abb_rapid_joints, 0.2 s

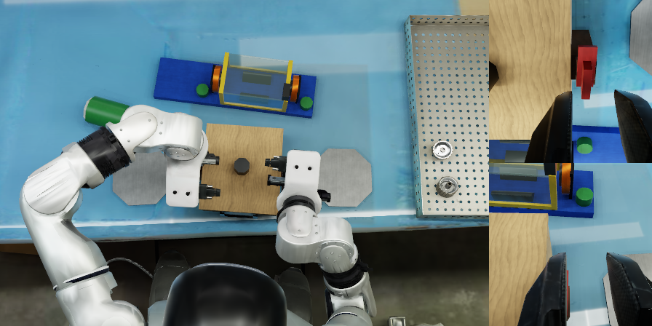R joints -27 -15 11 -38 91 70 -92, 300 -86 117, 82 0 -57, 2 -100 4, 24. L joints -95 54 -85 7 2 -41 -76, 278 94 117, 5 1 -100, -3 100 1, 25. Camera 81 -17 955, 24 2 -97, 10 -99 0
T_ROB_R: MoveAbsJ [-27.0,-14.9,11.3,-38.5,90.9,69.5,-92.0], vmax, fine, tool0;
T_ROB_R: g_MoveTo 23.9;
T_ROB_L: MoveAbsJ [-95.5,53.7,-84.8,7.5,2.5,-40.6,-76.1], vmax, fine, tool0;
T_ROB_L: g_MoveTo 24.9;

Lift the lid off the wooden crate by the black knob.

T_ROB_R: MoveAbsJ [-38.2,-31.6,18.6,-26.7,106.3,54.4,-89.7], vmax, fine, tool0;
T_ROB_R: g_MoveTo 36.2;
T_ROB_L: MoveAbsJ [-96.5,53.6,-84.9,6.0,-0.1,-34.4,-78.0], vmax, fine, tool0;
T_ROB_L: g_MoveTo 25.4;
